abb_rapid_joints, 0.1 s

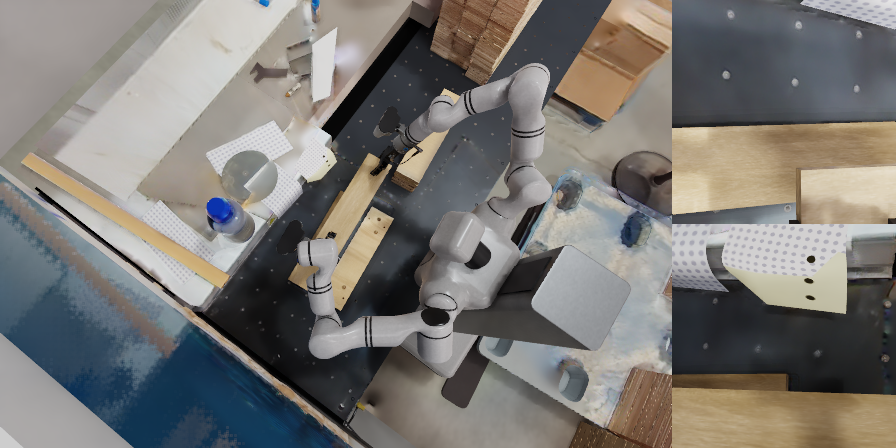R joints -63 -38 -31 -106 -22 -24 190, 372 -151 161, 28 28 -92, 17 -96 -24, 62. L joints -58 -74 94 88 96 110 -234, 354 169 162, 8 -22 -97, 7 -97 23, 62. Camera 210 329 1306, 14 -20 -97, -82 -57 0
T_ROB_R: MoveAbsJ [-63.4,-38.3,-31.1,-106.4,-22.4,-24.3,190.3], vmax, fine, tool0;
T_ROB_R: g_MoveTo 62.0;
T_ROB_L: MoveAbsJ [-58.1,-73.9,93.9,88.4,96.1,109.9,-233.8], vmax, fine, tool0;
T_ROB_L: g_MoveTo 62.0;

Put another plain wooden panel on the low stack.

T_ROB_R: MoveAbsJ [-66.7,-32.6,-31.0,-108.1,-23.4,-25.4,185.8], vmax, fine, tool0;
T_ROB_L: MoveAbsJ [-61.9,-75.9,97.0,91.4,94.5,106.7,-240.6], vmax, fine, tool0;
